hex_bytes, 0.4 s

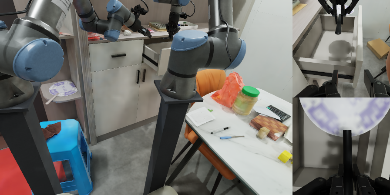R 225 365 1334, 1 100 -1, 61 -1 -79, 16. L 42 318 1146, 63 55 54, 65 -1 -76, 42. Camera 394, 6 57 82, 99 -11 0

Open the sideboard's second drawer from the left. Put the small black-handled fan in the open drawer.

892760B697FF7FF8CFFFF4A08013727CA7AD816851
